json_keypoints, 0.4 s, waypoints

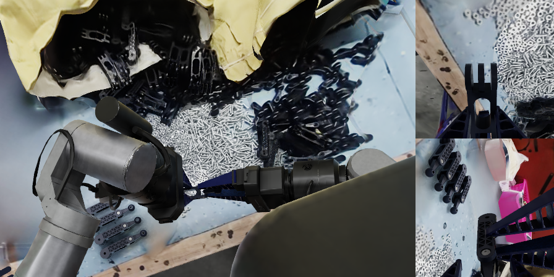R 299 -8 130, 29 91 -31, 24 24 94, 40. L 308 25 131, -10 -29 -95, 95 -30 -1, 20. Camera 126 56 998, 29 -11 -95, -36 -93 0
{"right": {"points": [264.9, -116.7, 166.5, 292.1, -15.0, 101.5, 306.4, -0.5, 157.9]}, "left": {"points": [319.6, 60.3, 245.4, 327.4, 19.1, 131.1, 288.8, 31.1, 131.4]}}

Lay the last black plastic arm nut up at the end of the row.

{"right": {"points": [263.7, -115.5, 166.3, 272.8, -3.8, 113.8, 323.7, -9.2, 146.1]}, "left": {"points": [319.4, 60.0, 245.3, 321.5, 20.7, 131.1, 294.3, 29.2, 131.2]}}
